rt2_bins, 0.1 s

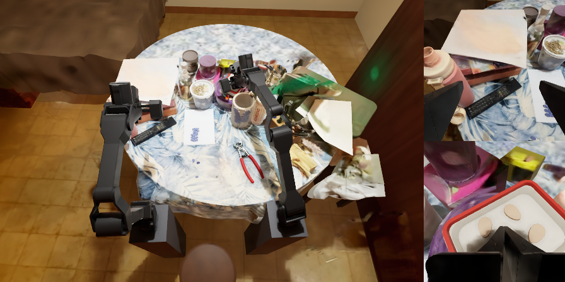R 626 -103 116, 65 26 -71, 36 -93 0, 0. L 353 277 281, 78 3 -63, 3 -100 -1, 86. Camera -195 31 940, 51 -2 -86, -3 -100 0

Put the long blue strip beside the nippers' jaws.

0 128 129 128 128 128 129 255 128 128 128 128 128 128 0
